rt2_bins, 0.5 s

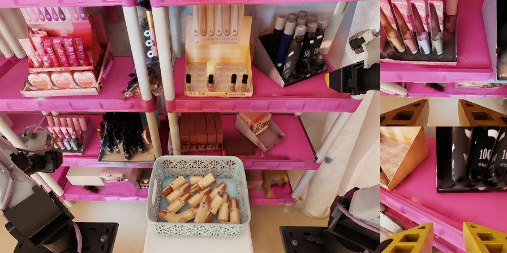R 340 -342 406, 77 43 -46, 48 -87 -1, 27. L 304 504 105, 76 0 -65, 0 -100 0, 26. Camera -168 -4 740, 70 4 -71, 3 -100 -3

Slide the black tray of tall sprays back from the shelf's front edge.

0 161 156 109 128 127 129 178 128 128 128 128 128 128 186
